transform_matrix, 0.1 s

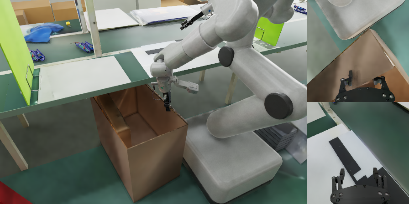R 361 101 142, 45 64 -62, 82 -58 0, 69. L -13 390 -104, 18 -28 -94, -82 49 -30, 46. Camera -718 807 553, 71 -33 -62, -42 -91 0
right matrix: 0.361 0.815 0.453 0.361 0.502 -0.579 0.643 0.101 0.786 -0.004 -0.618 0.142; gripper: 0.069
left matrix: -0.548 -0.817 0.182 -0.013 -0.826 0.493 -0.275 0.390 0.135 -0.301 -0.944 -0.104; gripper: 0.046

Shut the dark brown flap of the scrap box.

right matrix: 0.360 0.815 0.454 0.361 0.501 -0.579 0.643 0.101 0.787 -0.004 -0.617 0.142; gripper: 0.071
left matrix: -0.561 -0.809 0.174 -0.017 -0.815 0.502 -0.289 0.413 0.146 -0.304 -0.941 -0.120
